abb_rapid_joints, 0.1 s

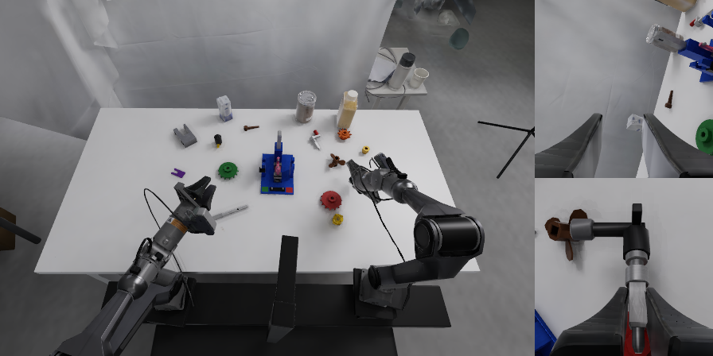R joints 18 86 -39 5 22 52, 323 -280 87, 47 5 -88, -71 -57 -41, 12. L joints -17 35 -8 31 -25 42, 225 182 240, 88 -48 -5, -20 -26 -94, 27. Camera -173 38 927, 52 -2 -85, -1 -100 2
T_ROB_R: MoveAbsJ [17.7,85.7,-38.6,4.7,22.5,52.5], vmax, fine, tool0;
T_ROB_R: g_MoveTo 11.7;
T_ROB_L: MoveAbsJ [-16.6,34.8,-7.7,30.5,-24.5,41.8], vmax, fine, tool0;
T_ROB_L: g_MoveTo 26.5;

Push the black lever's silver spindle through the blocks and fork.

T_ROB_R: MoveAbsJ [19.0,84.3,-38.2,2.1,19.4,51.0], vmax, fine, tool0;
T_ROB_R: g_MoveTo 0.0;
T_ROB_L: MoveAbsJ [-17.2,37.2,-8.4,32.4,-26.7,43.1], vmax, fine, tool0;
T_ROB_L: g_MoveTo 25.2;
